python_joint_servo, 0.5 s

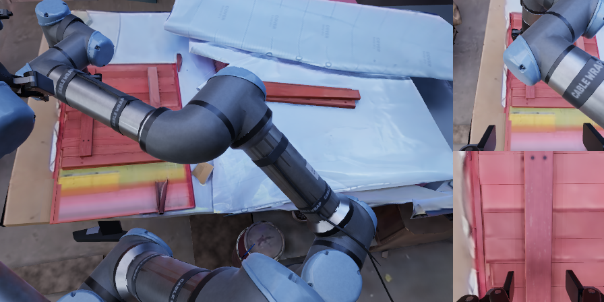R joints -42 -148 -39 -81 92 48, 665 308 97, 0 4 -100, 0 -100 -4, 56. L joints -43 -54 -111 -86 69 41, 374 312 428, 47 -2 -88, 2 -100 3, 87. Camera -73 47 908, 51 -17 -84, -17 -98 9
right.servo_j([-0.731, -2.585, -0.675, -1.421, 1.602, 0.837])
right.gripper.move(0.056)
left.servo_j([-0.759, -0.935, -1.933, -1.508, 1.213, 0.721])
left.gripper.move(0.087)

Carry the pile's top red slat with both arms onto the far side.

right.servo_j([-0.732, -2.578, -0.673, -1.423, 1.602, 0.836])
